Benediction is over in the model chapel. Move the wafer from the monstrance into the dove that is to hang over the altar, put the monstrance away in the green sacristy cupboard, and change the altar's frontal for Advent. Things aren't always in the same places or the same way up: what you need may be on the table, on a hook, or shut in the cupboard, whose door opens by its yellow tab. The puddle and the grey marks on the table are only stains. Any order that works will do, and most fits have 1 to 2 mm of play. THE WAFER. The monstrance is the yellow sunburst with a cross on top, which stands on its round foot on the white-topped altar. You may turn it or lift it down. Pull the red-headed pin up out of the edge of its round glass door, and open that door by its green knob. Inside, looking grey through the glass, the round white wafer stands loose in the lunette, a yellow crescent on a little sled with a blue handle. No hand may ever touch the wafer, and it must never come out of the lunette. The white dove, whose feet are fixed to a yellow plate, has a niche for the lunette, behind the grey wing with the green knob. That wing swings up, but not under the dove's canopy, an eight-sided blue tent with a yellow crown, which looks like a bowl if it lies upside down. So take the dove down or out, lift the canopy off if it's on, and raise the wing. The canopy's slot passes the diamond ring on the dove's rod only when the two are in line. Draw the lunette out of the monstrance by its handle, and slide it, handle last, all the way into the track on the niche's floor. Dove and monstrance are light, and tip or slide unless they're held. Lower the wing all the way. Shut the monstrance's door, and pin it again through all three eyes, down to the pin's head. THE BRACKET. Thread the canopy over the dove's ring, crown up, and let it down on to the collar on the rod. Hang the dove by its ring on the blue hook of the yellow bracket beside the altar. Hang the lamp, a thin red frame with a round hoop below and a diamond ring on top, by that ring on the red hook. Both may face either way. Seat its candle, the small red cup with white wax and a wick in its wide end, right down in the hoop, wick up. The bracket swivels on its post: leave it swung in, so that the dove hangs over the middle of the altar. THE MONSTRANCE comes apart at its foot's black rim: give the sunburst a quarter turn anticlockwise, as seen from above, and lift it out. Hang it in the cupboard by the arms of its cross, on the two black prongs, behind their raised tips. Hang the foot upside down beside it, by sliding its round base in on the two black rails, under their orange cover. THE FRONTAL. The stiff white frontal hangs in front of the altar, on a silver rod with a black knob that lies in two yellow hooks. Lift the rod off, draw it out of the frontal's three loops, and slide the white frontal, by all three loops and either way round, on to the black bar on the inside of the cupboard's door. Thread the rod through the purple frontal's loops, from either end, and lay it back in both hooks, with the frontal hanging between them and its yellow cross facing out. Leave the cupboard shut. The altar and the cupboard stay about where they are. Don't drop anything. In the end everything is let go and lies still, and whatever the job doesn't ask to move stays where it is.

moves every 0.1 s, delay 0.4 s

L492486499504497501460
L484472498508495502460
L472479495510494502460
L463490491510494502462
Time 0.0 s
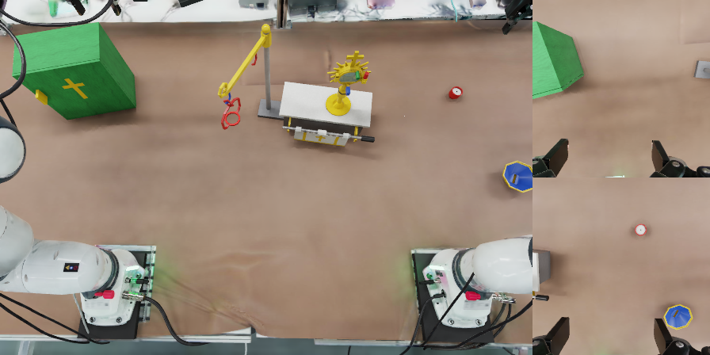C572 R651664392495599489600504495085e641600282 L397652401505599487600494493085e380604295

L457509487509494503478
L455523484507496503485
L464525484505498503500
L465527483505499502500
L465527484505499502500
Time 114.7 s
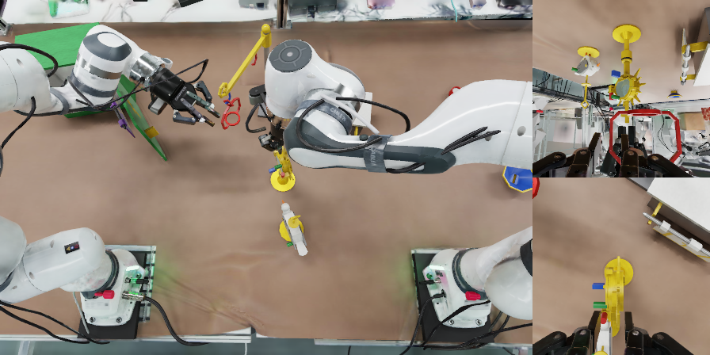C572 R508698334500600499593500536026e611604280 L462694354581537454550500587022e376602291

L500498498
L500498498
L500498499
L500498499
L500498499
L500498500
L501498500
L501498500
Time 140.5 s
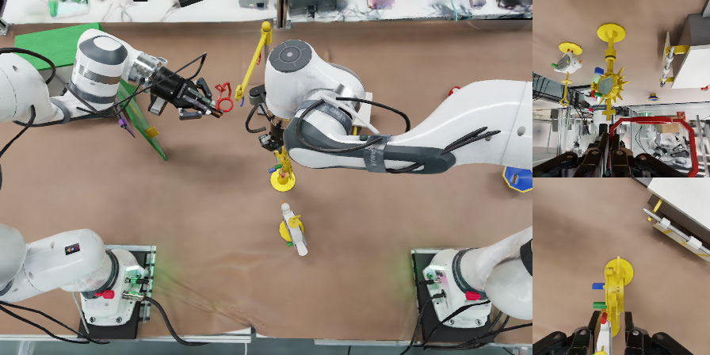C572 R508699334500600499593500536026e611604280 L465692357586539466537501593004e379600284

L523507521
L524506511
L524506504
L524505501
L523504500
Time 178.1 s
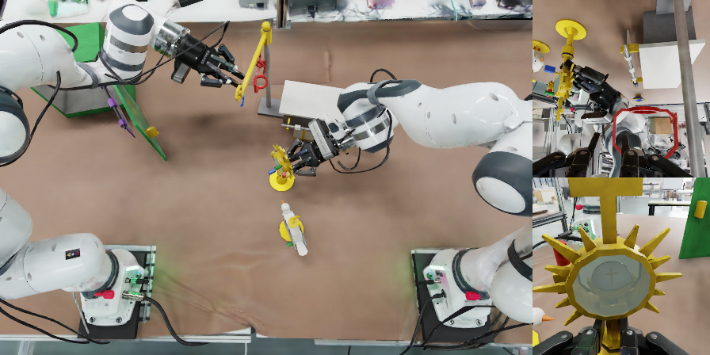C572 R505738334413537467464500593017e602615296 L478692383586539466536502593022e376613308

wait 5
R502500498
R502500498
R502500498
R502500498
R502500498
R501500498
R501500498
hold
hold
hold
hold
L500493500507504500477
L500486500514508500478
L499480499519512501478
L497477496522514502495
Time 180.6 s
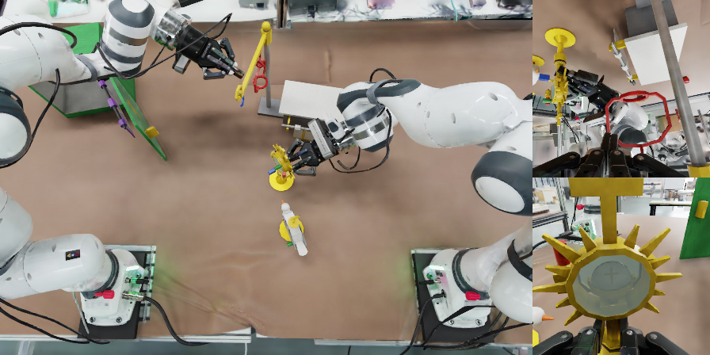C572 R505738334414537466464500593017e601616296 L479687385583544466544485588000e378612307

L493477492523517503500
L493477492523517503500
L493477493523516503500
L492477493523516504500
L492477493524516504500
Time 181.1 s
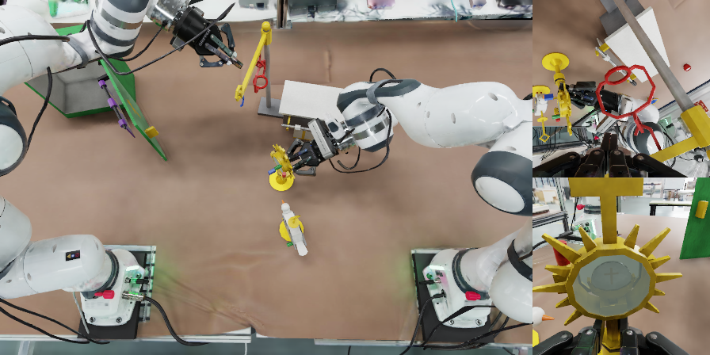C572 R505738334414537466464500593017e601616296 L479677385576555467559462571000e380609302

L492477493524516504500
L492478493524516504500
L492479493523515505500
L492481494523515505500
L492482495522514505500
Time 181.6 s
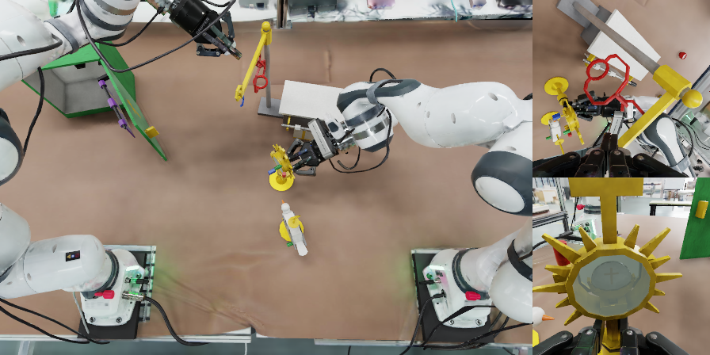C572 R505738334414537466464500593017e601616296 L479668385570565471570445546000e381606297

L492484495522514504500
L493486496521513504500
L493488497521512504500
L493491497519510505500
L493494496517509505500
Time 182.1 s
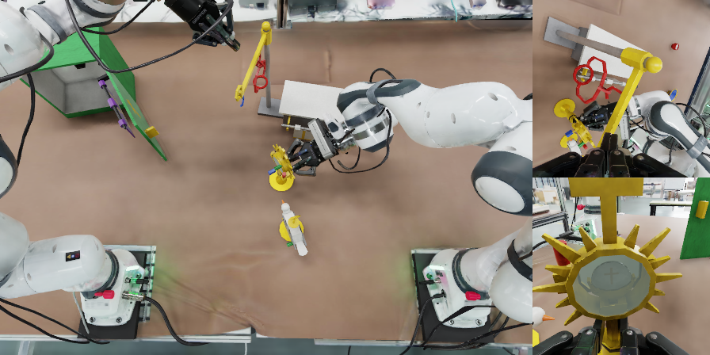C572 R505738334414537466463500593017e601616296 L479659384565573478576437517000e383603291

L493497495516508505500
L492499495516508505500
L492502494516508505500
L492503492516508505500
L491504491516508505500
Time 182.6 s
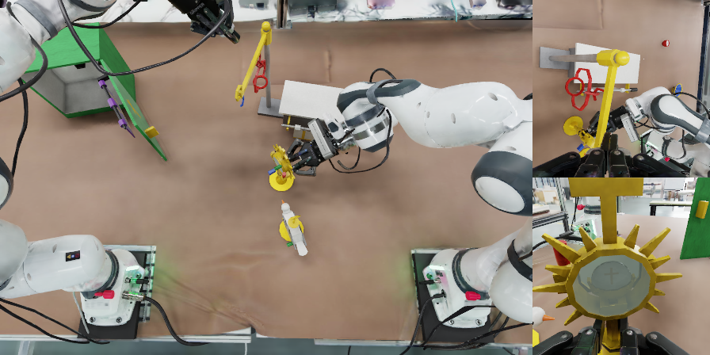C572 R505738333414537466463500593017e601616296 L479653383562577486577436492000e384601286

L491504491517507505500
L491506491516507505500
L492507490516507505500
L493508489515507504500
L493509489515507504500
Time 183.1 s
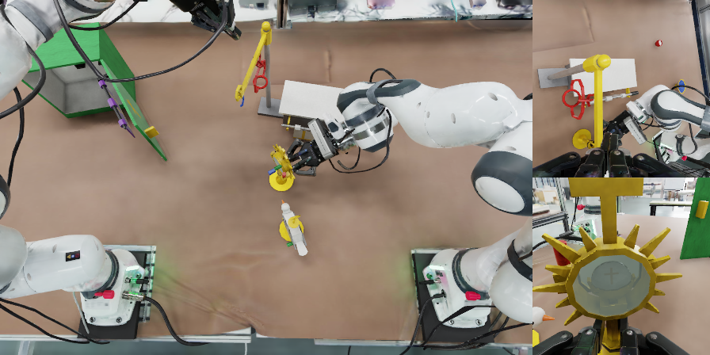C572 R505738333414537466463500593017e601616296 L480650383562578492575439475000e385599281

L494511488518508503500
L495512488521510503500
L494515487523511503500
L492518487524512504500
L491520489523511504500
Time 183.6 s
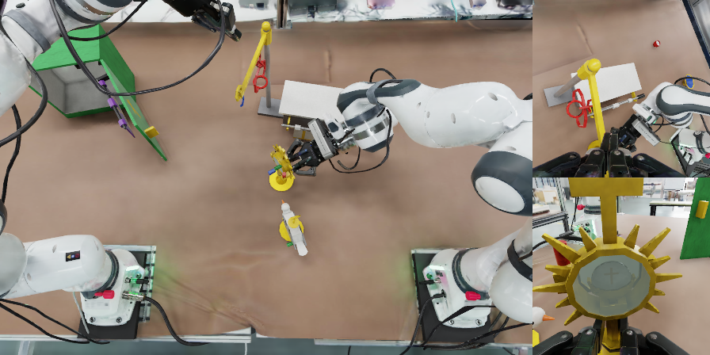C572 R505738333414537466463500593017e601616296 L481649381559580502572448455000e387597273

L489521491523511504500
L488522493522510503500
L488522494521510503500
L487521495520509503500
L487519495518508503500
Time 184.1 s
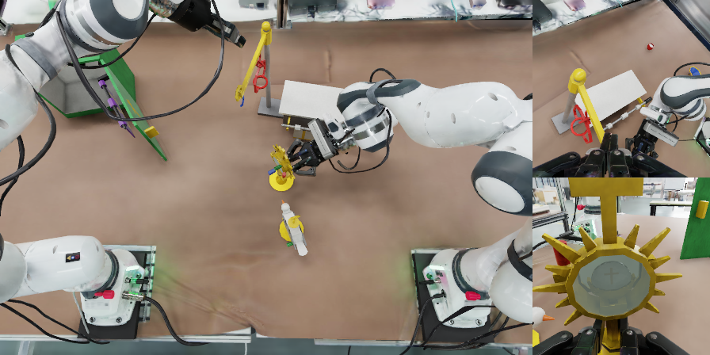C572 R505738333414537466463500593017e601616296 L483652379561578514563463431000e389596263

L487515495513506503500
L487514495512505503500
L487513496512505503500
L488511496510504503500
L488512495511504503500
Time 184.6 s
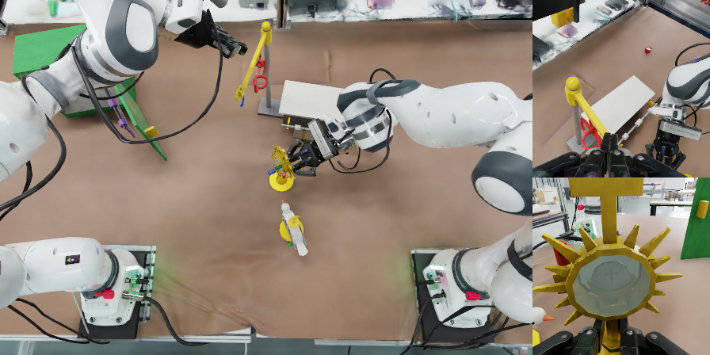C572 R505738333414537466463501593017e601616296 L483657379563574524553482417000e390596257

L489512495512505502500
L489511495510504502500
L488510494507502503500
L488507494504500503500
L488504495503499502500
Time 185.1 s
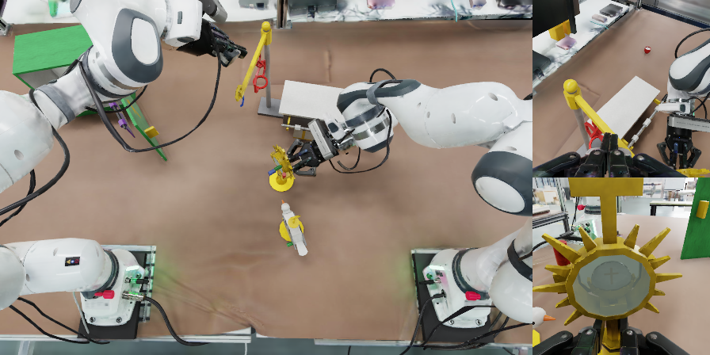C572 R505738333414537466463501593017e601616296 L483660379564571528547493412000e390596255

L488503495
L489504495
L489504495
L489504495
L489504495
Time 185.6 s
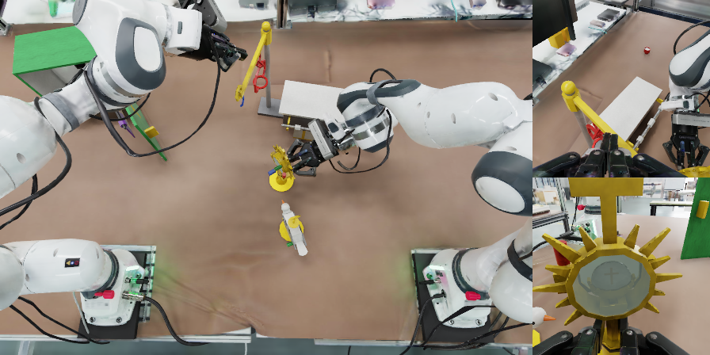C572 R505738333414537466463501593017e601616296 L483661379565570530544498410000e390596255

L489504495
L489505495
L490504495
L493503496
L496501497
L497501498
L498502499
L498502499
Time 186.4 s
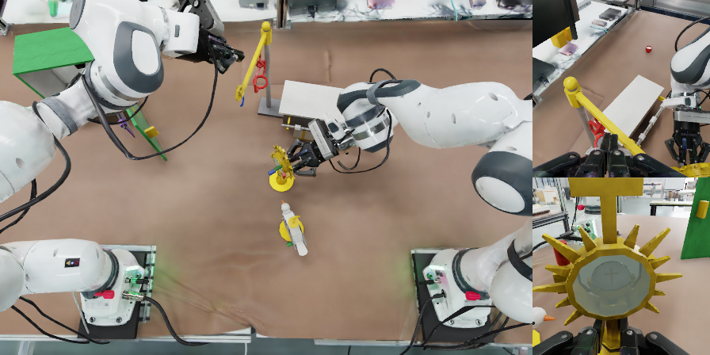C572 R505738333414537466463501593017e601616296 L481662378564570531544499410000e390596253

L498502499
L498502499
L498501499
L498501499
hold
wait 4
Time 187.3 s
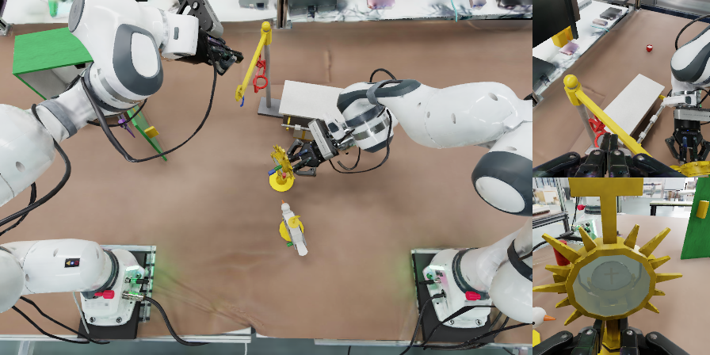C572 R505738333414537466463501593017e602616296 L480662378563570532545500411000e390596252

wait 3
L500509501
L500518500
L500526500
L500531500
L506527500
L512521499
L520513498
L526507496
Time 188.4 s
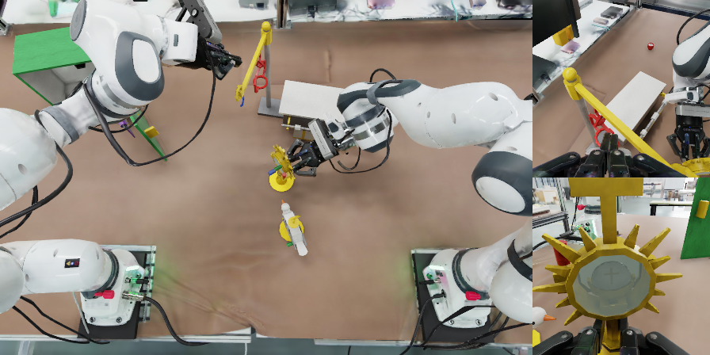C572 R505738333414537466463501593017e602615296 L479665377563570533545501411000e390596251

L529504496
L530503496
L531502498
L532501499497500499500
L533500501497500499500
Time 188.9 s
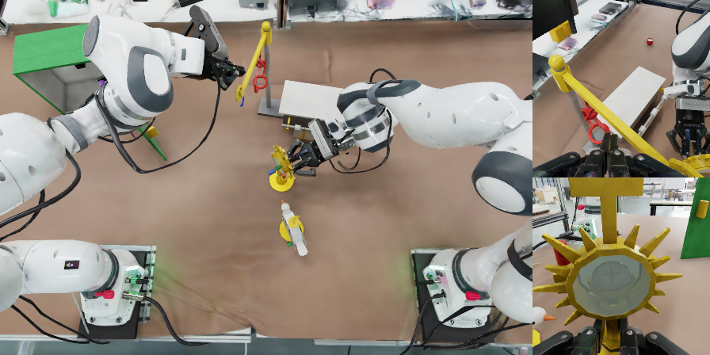C572 R505738333414537466463501593017e602615296 L481672375563571533545502410000e390596252

L535500504497500499500
L536499506
L536499508
L536499509
L536499510
